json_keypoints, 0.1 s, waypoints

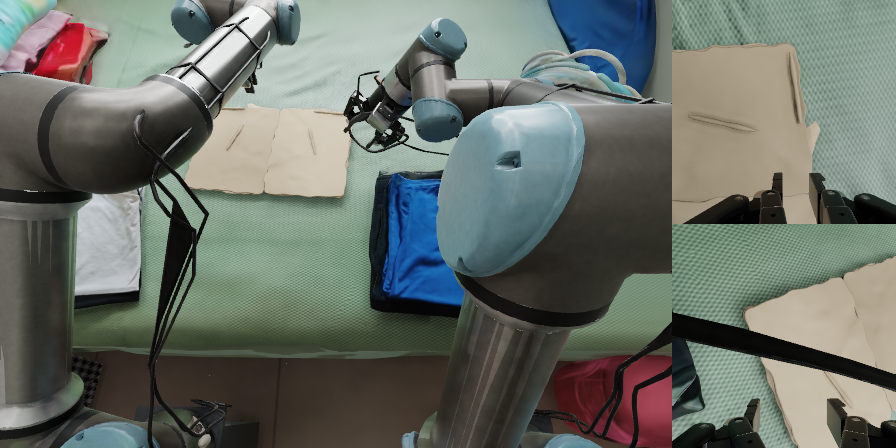R 655 -31 119, 9 43 -90, 44 80 42, 58. L 825 244 115, 1 -1 -100, 99 -13 1, 25. Camera 79 0 814, 45 2 -89, 2 -100 -1
{"right": {"points": [644.5, -82.3, 227.4, 637.8, -62.2, 103.1, 671.7, 0.0, 135.8]}, "left": {"points": [823.9, 244.9, 234.6, 847.1, 241.3, 114.8, 802.4, 247.0, 114.5]}}

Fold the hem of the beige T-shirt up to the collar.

{"right": {"points": [596.7, -106.7, 230.3, 599.4, -71.8, 110.0, 610.7, -12.6, 148.8]}, "left": {"points": [827.5, 144.2, 214.6, 849.2, 141.8, 94.5, 804.9, 146.5, 94.7]}}
